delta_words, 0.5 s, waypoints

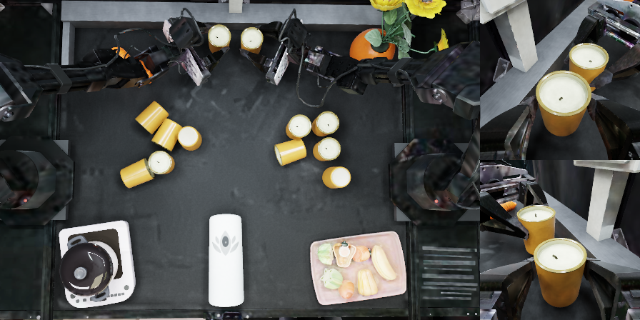R 42 816 339, -88 26 40, 42 0 91, 48. L -32 795 332, 79 36 50, 54 -1 -84, 49. Camera 856, 3 100 7, 100 -3 0

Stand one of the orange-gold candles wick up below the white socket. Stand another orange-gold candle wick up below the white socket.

R right 3 down 9 away 3 tipnear 1 tipright 1 close 43 L right 2 away 4 tipaway 1 tipright 2 close 41
